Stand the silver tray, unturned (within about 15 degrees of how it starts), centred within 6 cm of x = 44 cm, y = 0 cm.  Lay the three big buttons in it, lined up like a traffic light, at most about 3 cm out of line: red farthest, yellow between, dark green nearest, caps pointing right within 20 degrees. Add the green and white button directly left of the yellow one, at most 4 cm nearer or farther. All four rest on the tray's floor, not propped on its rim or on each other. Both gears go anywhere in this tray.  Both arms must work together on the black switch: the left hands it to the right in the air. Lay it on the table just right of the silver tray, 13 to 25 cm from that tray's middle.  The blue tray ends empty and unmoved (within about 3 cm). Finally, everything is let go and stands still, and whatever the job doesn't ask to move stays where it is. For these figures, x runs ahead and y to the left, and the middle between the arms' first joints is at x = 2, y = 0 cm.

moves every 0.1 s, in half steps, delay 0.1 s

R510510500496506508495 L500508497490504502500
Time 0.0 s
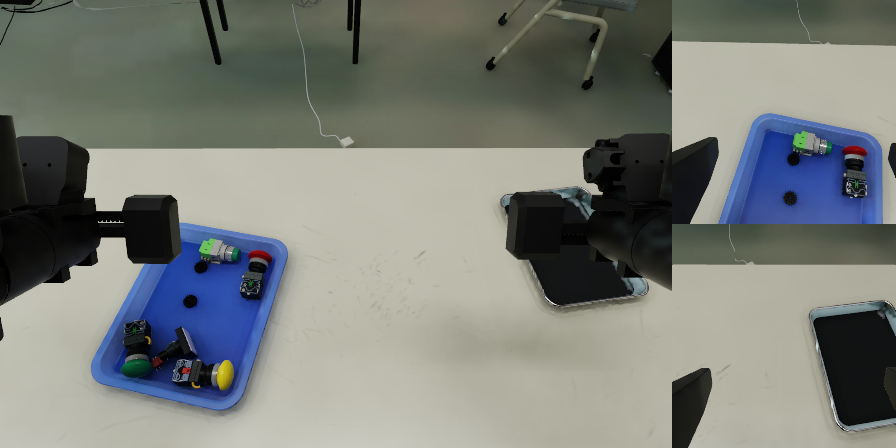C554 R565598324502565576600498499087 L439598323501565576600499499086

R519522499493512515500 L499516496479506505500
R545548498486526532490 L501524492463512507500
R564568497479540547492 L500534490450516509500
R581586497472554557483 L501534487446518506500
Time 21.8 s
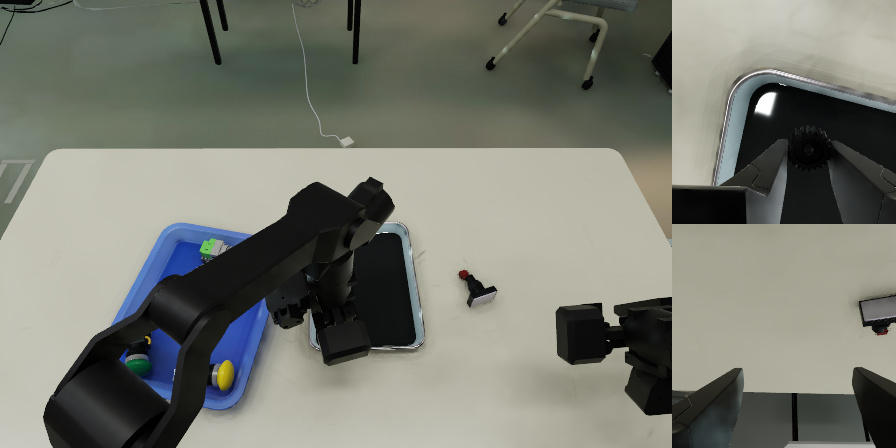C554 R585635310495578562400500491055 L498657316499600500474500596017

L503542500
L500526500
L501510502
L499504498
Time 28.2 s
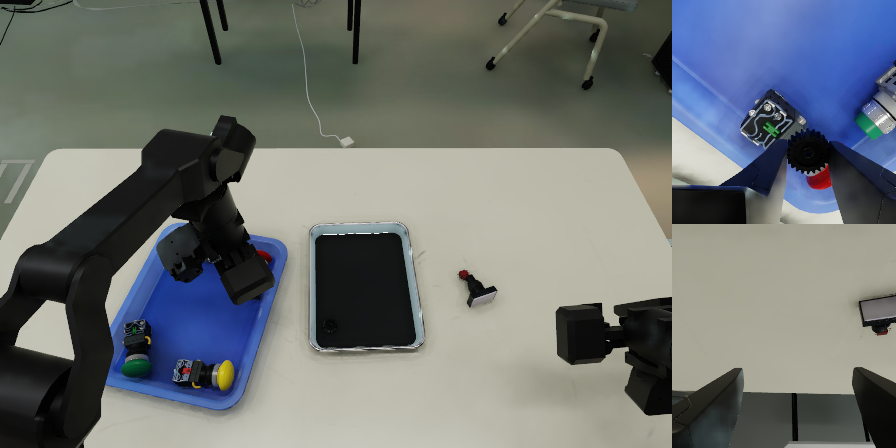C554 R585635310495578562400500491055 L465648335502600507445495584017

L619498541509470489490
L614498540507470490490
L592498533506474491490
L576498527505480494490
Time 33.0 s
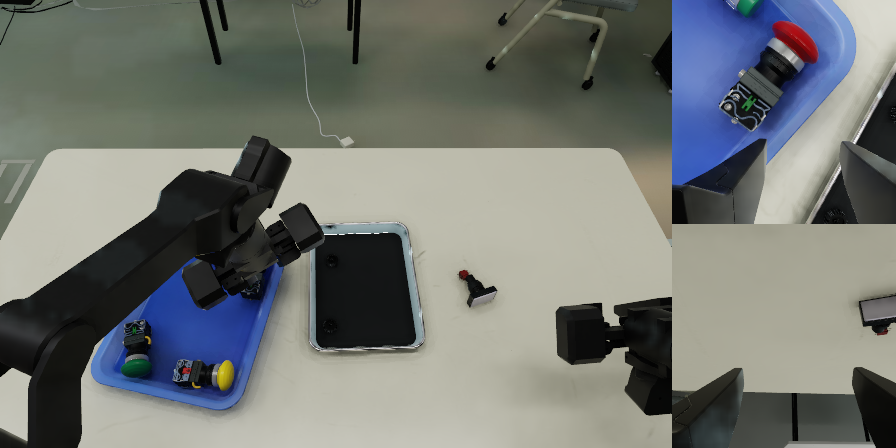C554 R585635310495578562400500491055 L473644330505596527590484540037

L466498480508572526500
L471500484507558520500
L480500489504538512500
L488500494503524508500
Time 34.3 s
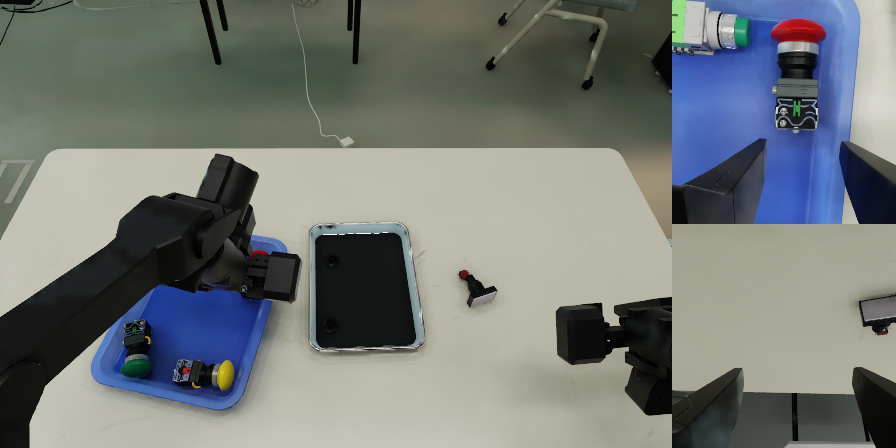C554 R585635310495578562400500491055 L465646326504595531599500486037

L501558522
L502548516
L501534512
L500524507
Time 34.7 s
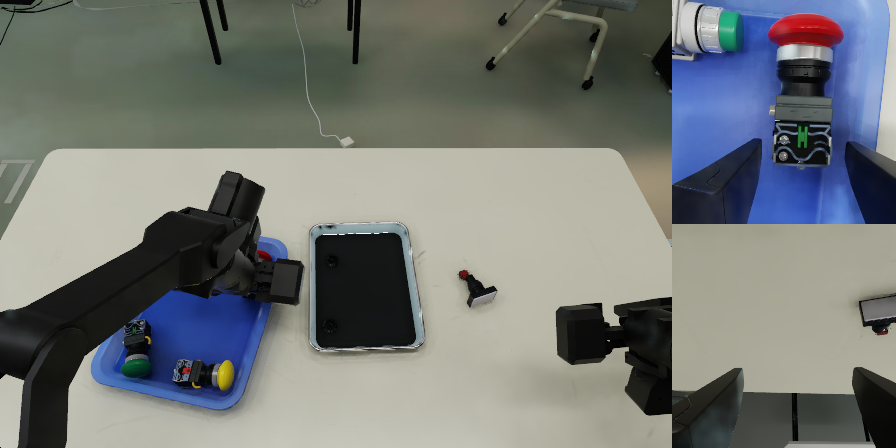C554 R585635310495578562400500491055 L465657330504595531599500487042

L500512503
L500504500
hold
hold
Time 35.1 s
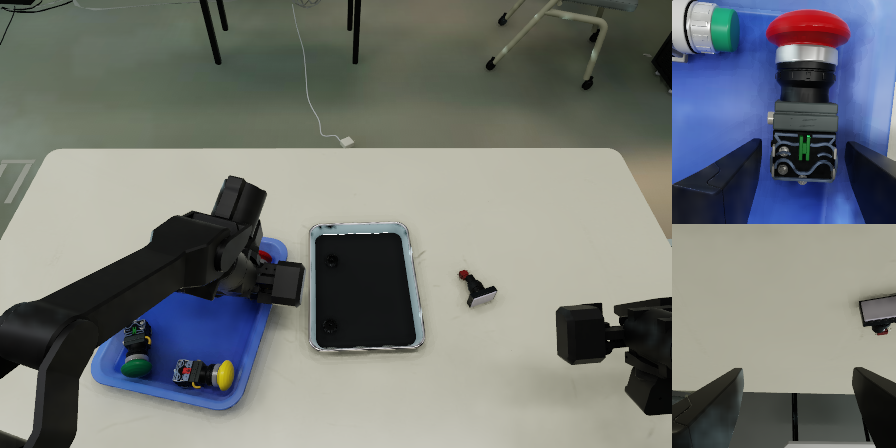C554 R585635310495578562400500491055 L466659330504595531599500487042

L500500500500500500460
L500500500500500500460
L500500500500500500471
L500500500500500500473
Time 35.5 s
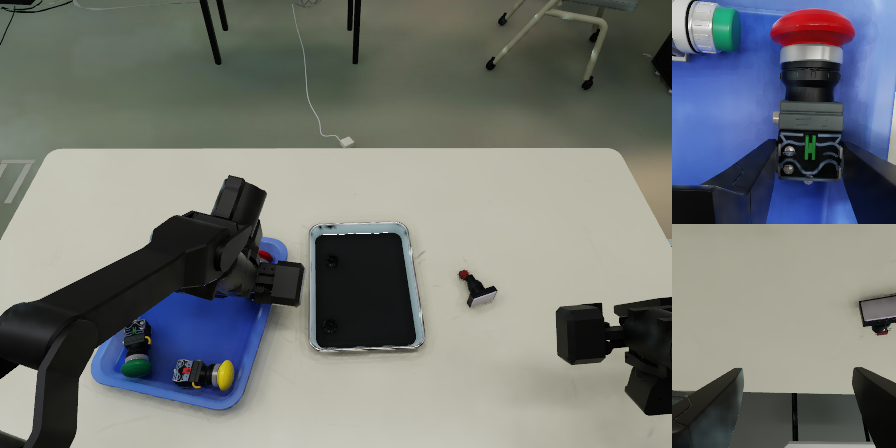C554 R585635310495578562400500491055 L465659330504595531599500487027

L500500500500500500473
L501500502500500500473
L500486500
L500470500
L510434503501508502490
L518406505501516502490
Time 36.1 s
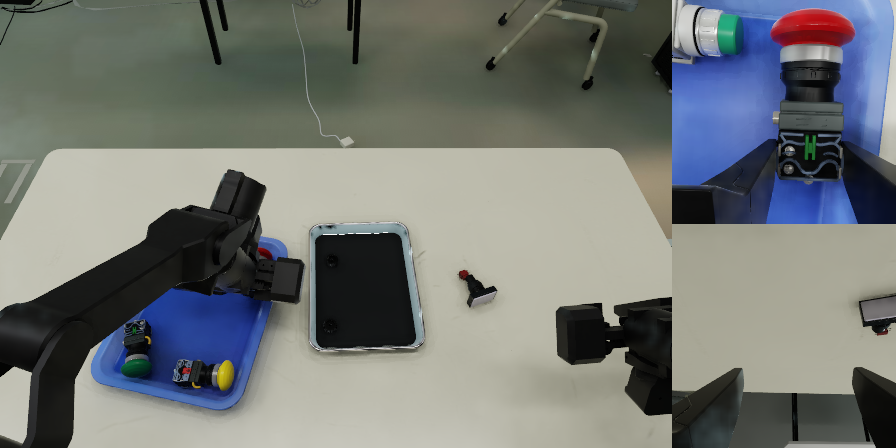C554 R585635310495578562400500491055 L466655330503595530599501487027

L561428521501556504490
L599468533499592508490
L621492540503612508490
L623496538506612505490
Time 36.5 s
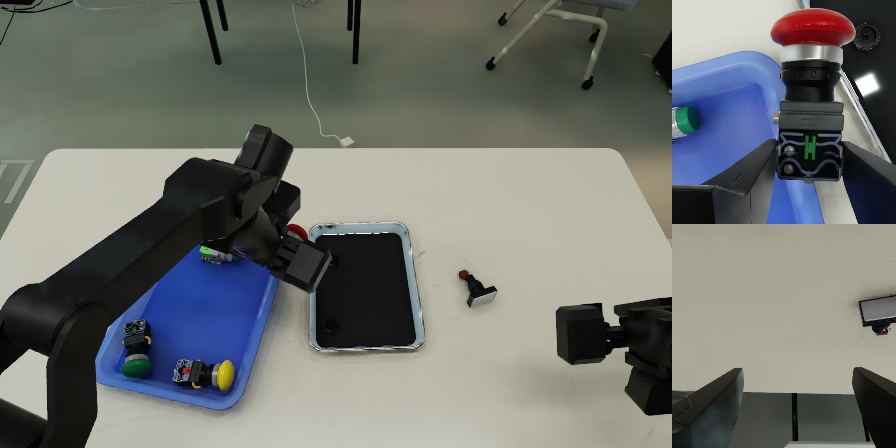C554 R585635310495578562400500491055 L480644335513596526583504445027

L613496538512602504490
L606496535514596502490
L586498528513578501490
L568498523513562498490
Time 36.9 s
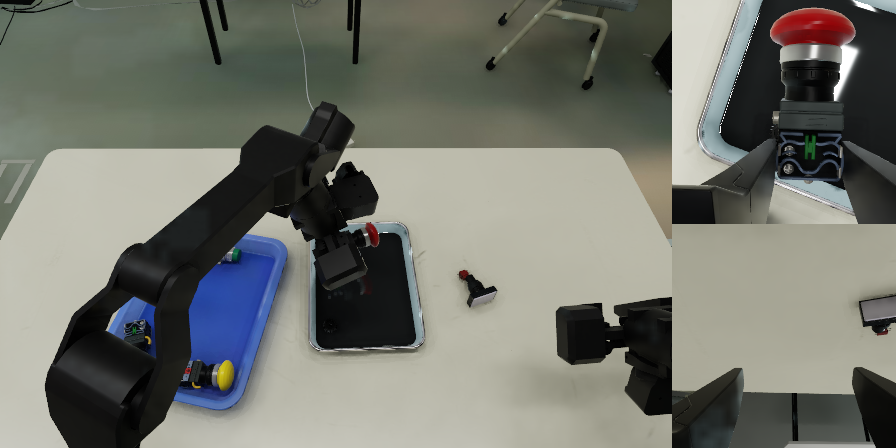C554 R585635310495578562400500491055 L502644343527595518528510405027

L545498515509540499490
L530498511506526498490
L512500504502512499490
L502500503
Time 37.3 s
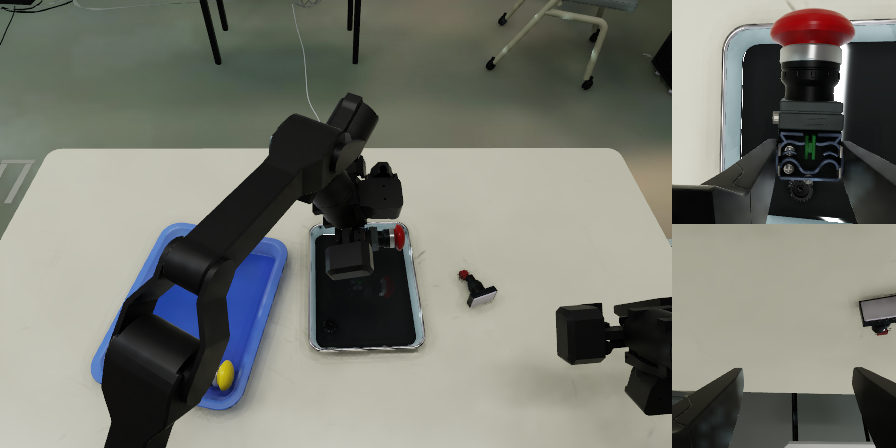C554 R585635310495578562400500491055 L510644346533593514502514401027

hold
hold
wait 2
L500510500498500501490
L499520498497500502490
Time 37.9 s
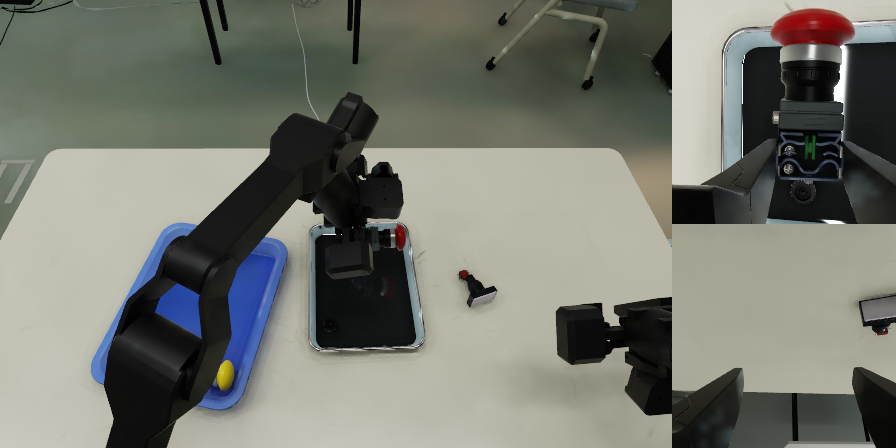C554 R585635310495578562400500491055 L510644346533594514502514401027

L500544497496502505490
L502560499495502506490
L500556500
L500546500
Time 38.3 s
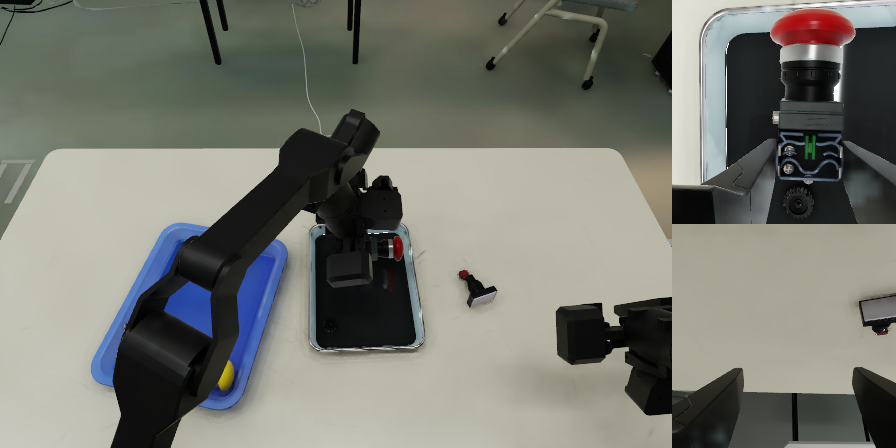C554 R585635310495578562400500491055 L510654345529595510501511401027

L500526500
L500516500
L498508501
hold
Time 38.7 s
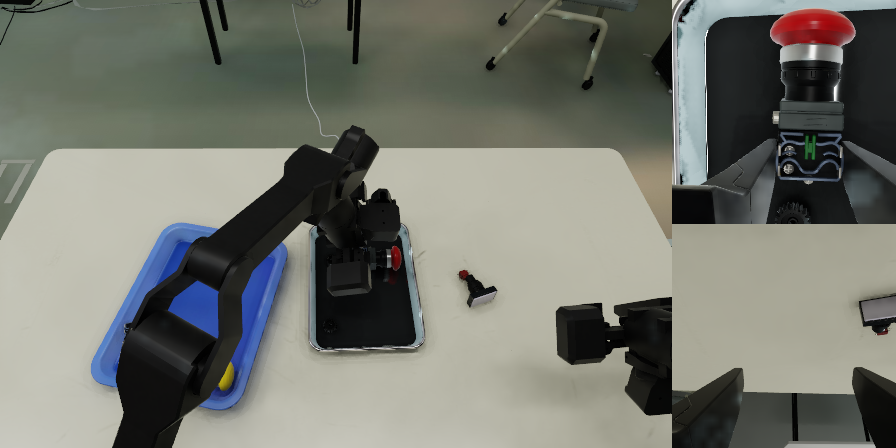C554 R585635310495578562400500491055 L510658345530595511501511401027

hold
hold
L500500500500500500514
L500502500500500500510
L500500500500500500509
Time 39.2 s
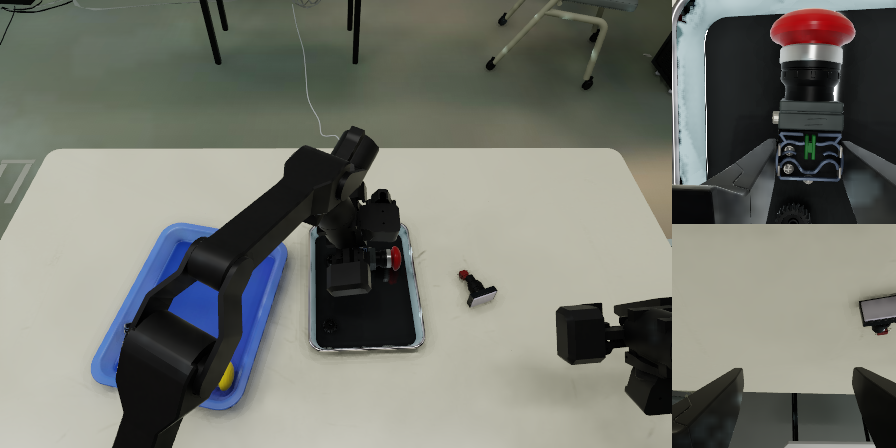C554 R585635310495578562400500491055 L510658345530595511501511401034

hold
hold
hold
hold
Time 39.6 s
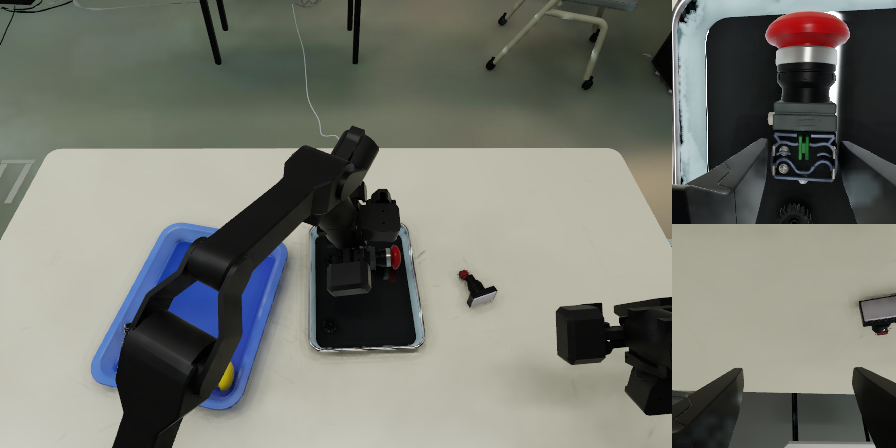C554 R585635310495578562400500491055 L510658345530595511501511401036

hold
L496484498
L489470495
L462448495494486502500
L438430495490472502500
L398450501482442505515
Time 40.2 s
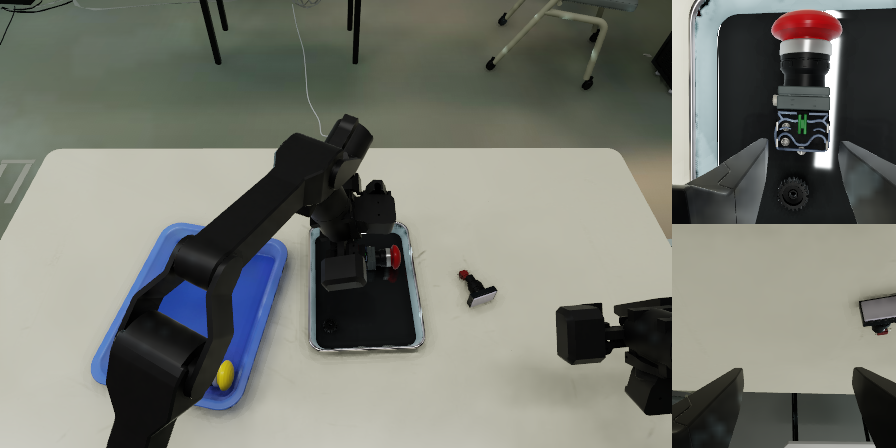C554 R585635310495578562400500491055 L506651345529595510505509401036

L370482506477416509515
L360502510475404510517
L359500509478402511508
L365496507483406510516
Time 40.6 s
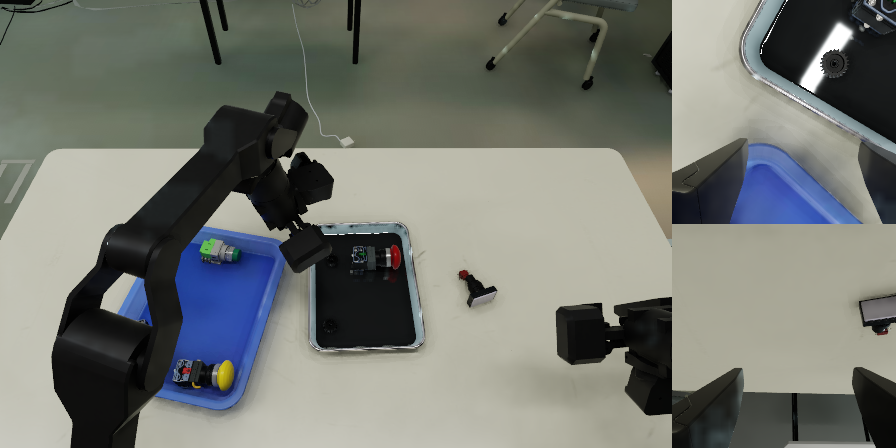C554 R585635310495578562400500491055 L480647346517598509558498419060

L368500507486408512508
L388498508493422510511
L411498506496436508500
L443498503496458505506
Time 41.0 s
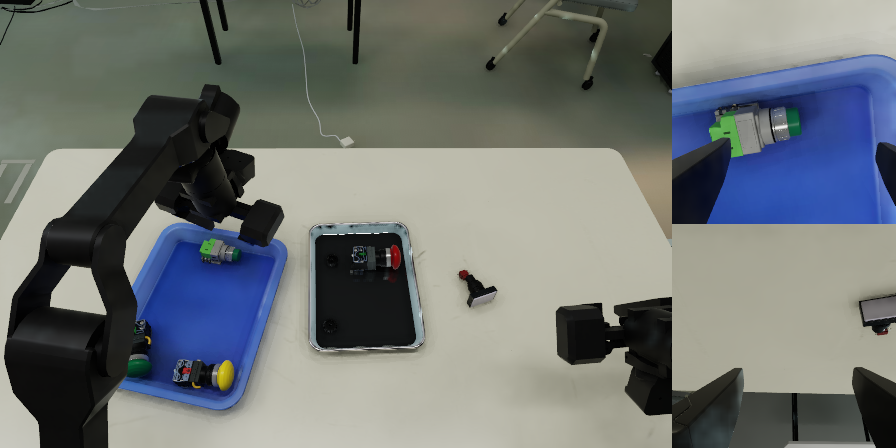C554 R585635310495578562400500491055 L456646347504600508594499465076

L462498502498474504500
L483500500500488503500
L494500499
hold
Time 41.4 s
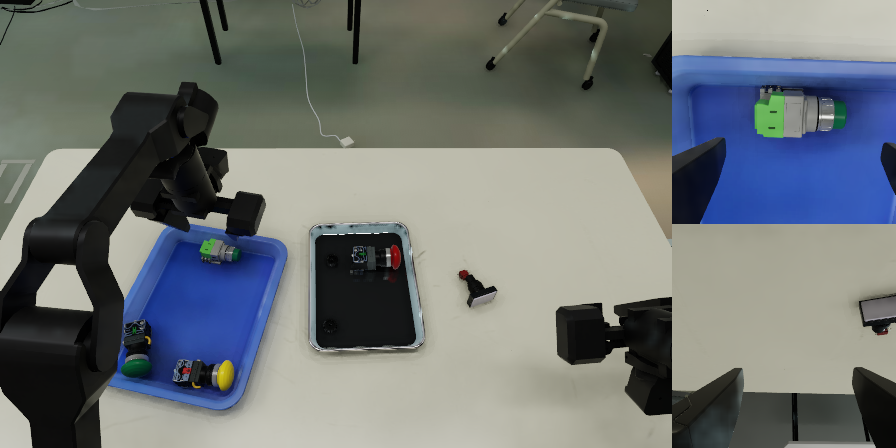C554 R585635310495578562400500491055 L450646348501600507598501481079

hold
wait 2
L498512501
L500522503
L501548502
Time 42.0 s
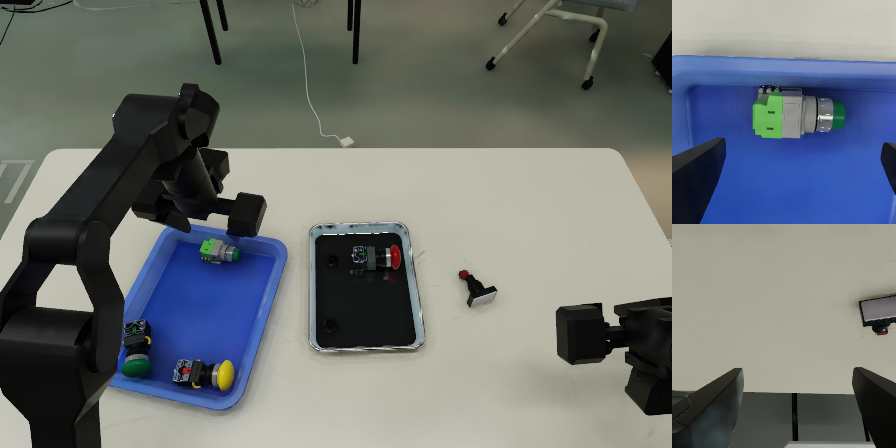C554 R585635310495578562400500491055 L450647348501600507598501481079

L502564503
L501562502
L501552504
L501534502
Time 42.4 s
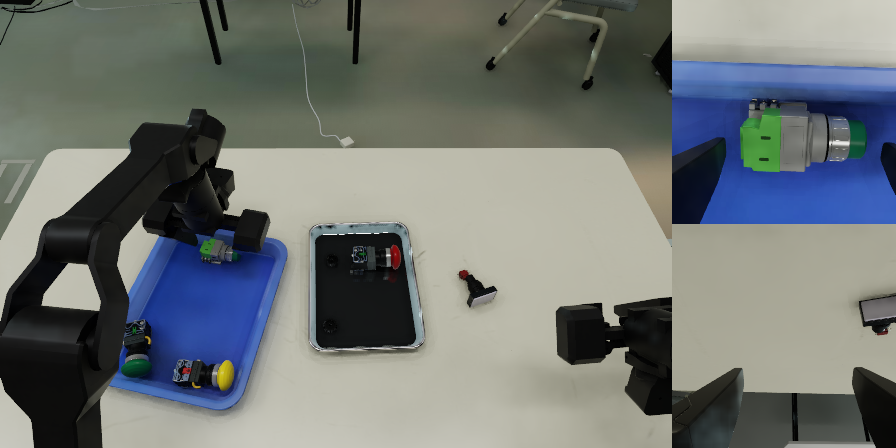C554 R585635310495578562400500491055 L450658348501600507598501481079

L501524502
L500510500
L499506498
hold
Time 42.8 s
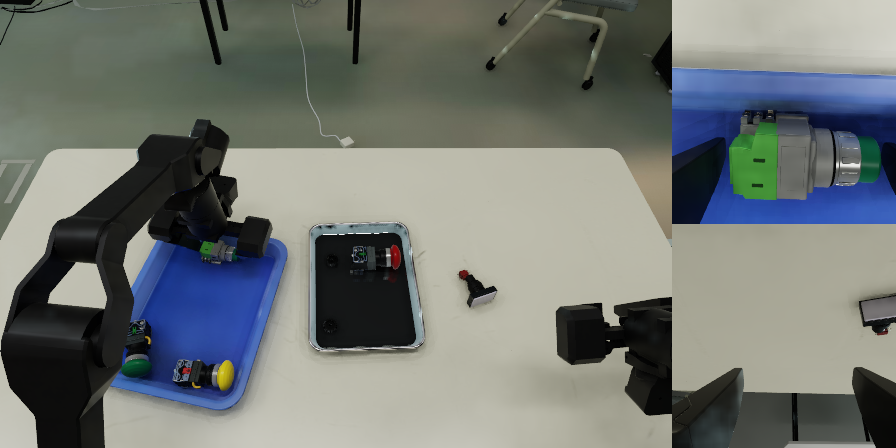C554 R585635310495578562400500491055 L450662348501600507598501481079

hold
hold
hold
hold
L500498500500498500460
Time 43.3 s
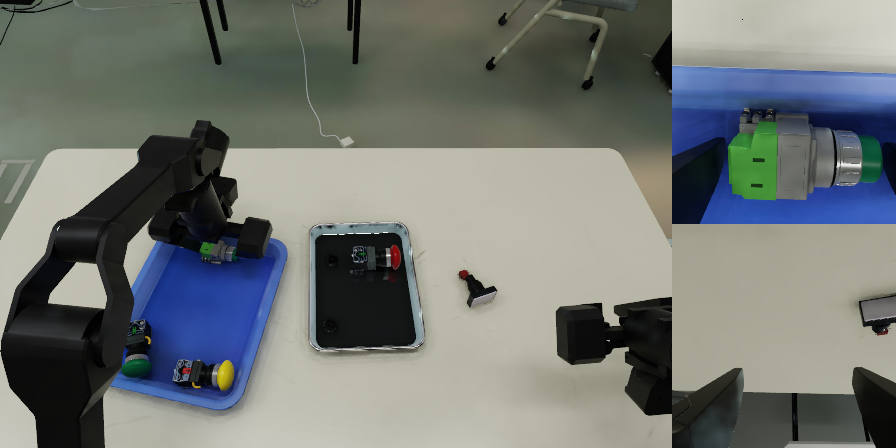C554 R585635310495578562400500491055 L450662348501600507598501481079

L500500500500498500460
L500498500500500500460
L501498502500500500460
L501498502500500500460
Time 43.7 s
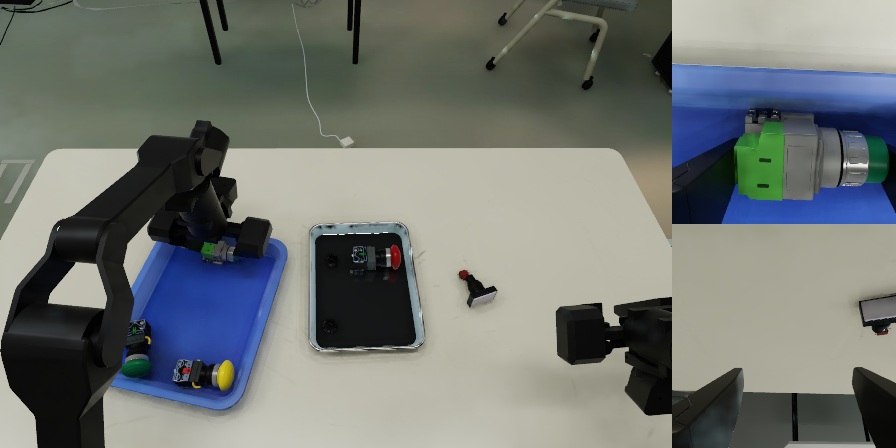C554 R585635310495578562400500491055 L450662348500600507598501481062

L500500500500500500460
L500486500
L500470500
L508430497500504500490
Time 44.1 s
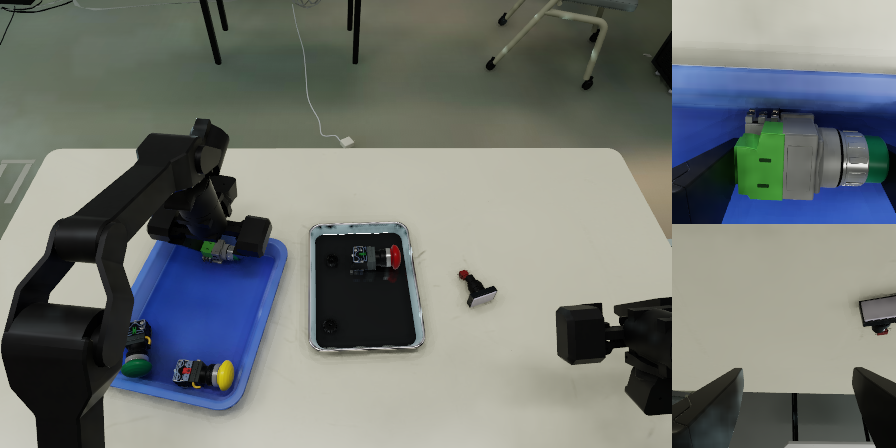C554 R585635310495578562400500491055 L450661348500600507598501481062

L514402492500510500490
L563426478500546500490
L606468462498578501490
L633498455498596501490
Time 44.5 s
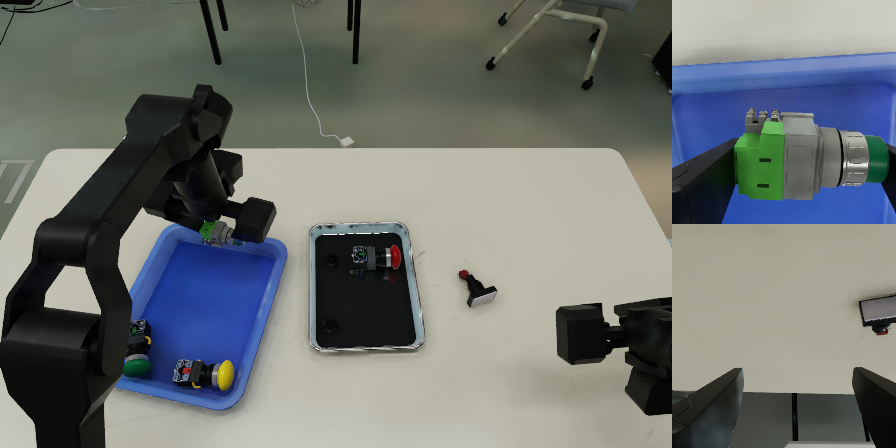C554 R585635310495578562400500491055 L457646346501600506593501463062

L634502454498596501490
L627502454500594500490
L624502457500590500490
L604504463502576499490
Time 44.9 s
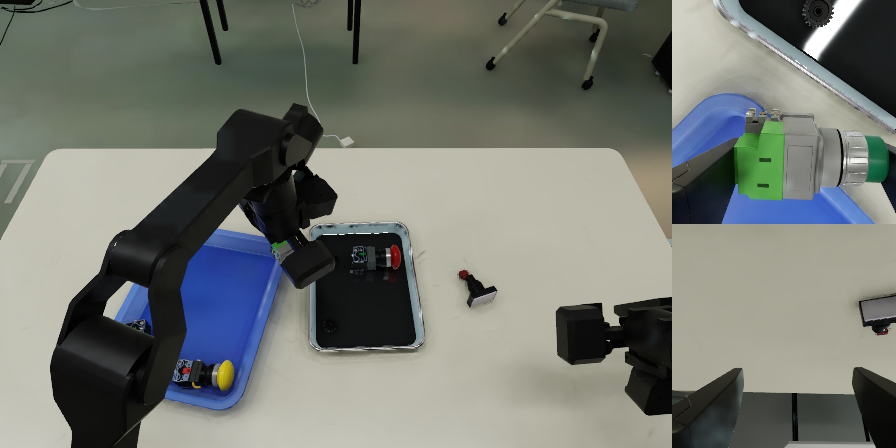C554 R585635310495578562400500491055 L484647337504600503550501413062

L584500470502562499490
L553502482502540499490
L535500487502528499490
L514500495500512500490
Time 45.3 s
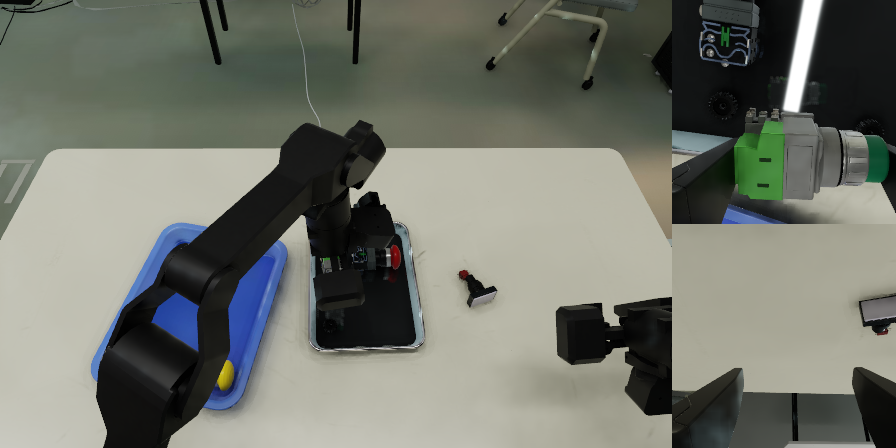C554 R585635310495578562400500491055 L499647331506600501513501401062

L506500498
hold
hold
hold
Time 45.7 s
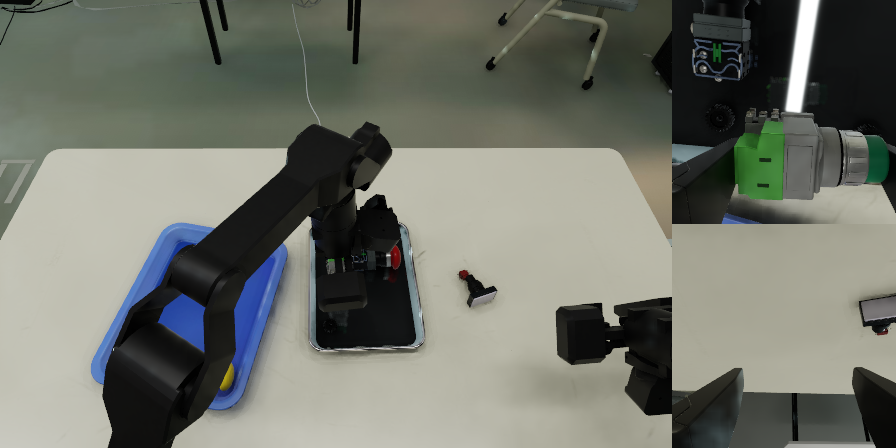C554 R585635310495578562400500491055 L501647331506600501510500400062

L500510500
L498520501
L500544500
L501558502
L502556499
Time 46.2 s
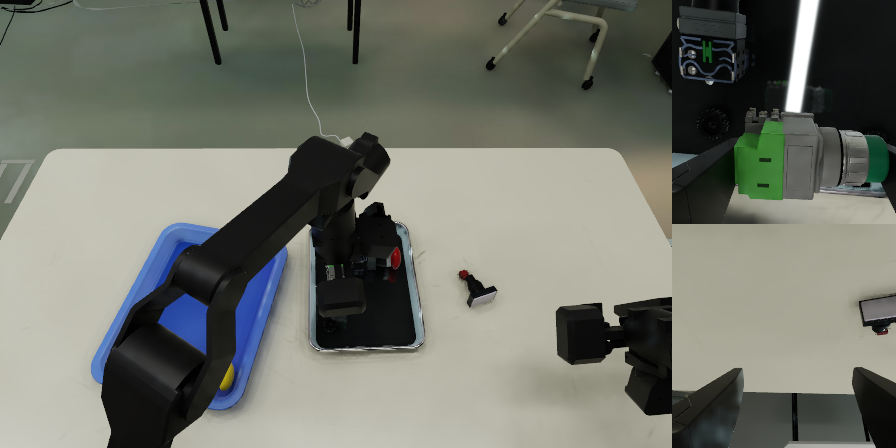C554 R585635310495578562400500491055 L500653331506600501510500400062

L500542500
L500528500
L500518500
L502510499
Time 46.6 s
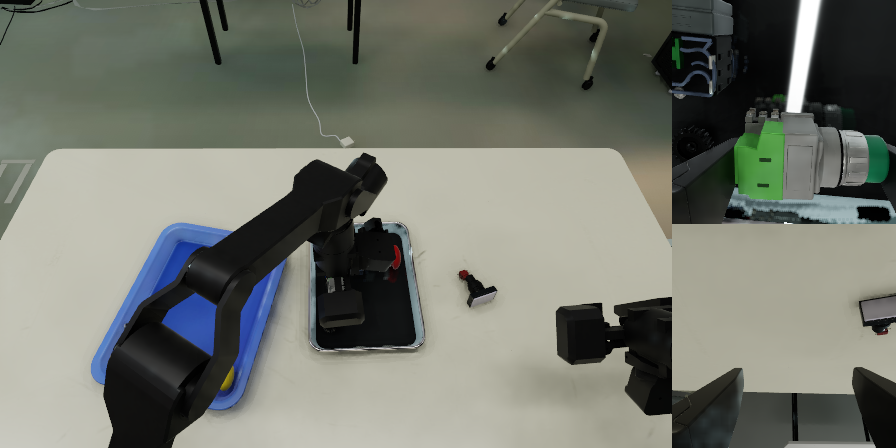C554 R585635310495578562400500491055 L500661331506600501510501400062

L502504499
hold
hold
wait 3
L500500500500500500514
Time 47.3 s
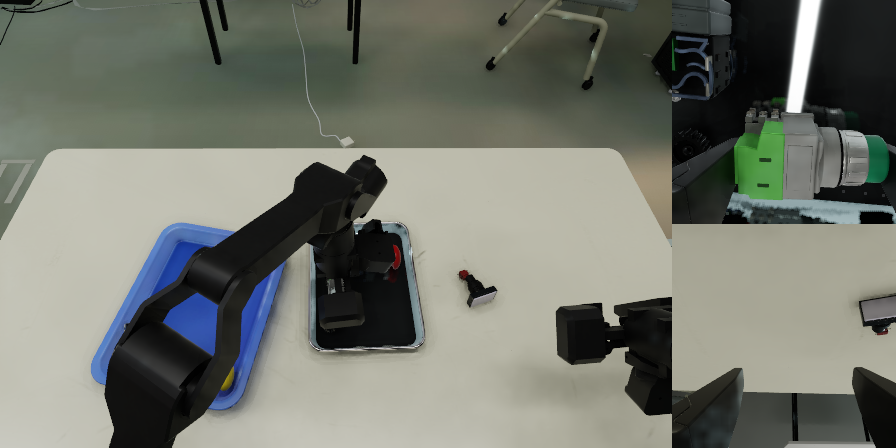C554 R585635310495578562400500491055 L501662331506600501510501400062

L500500500500500500507
L499500498500500500506
hold
hold
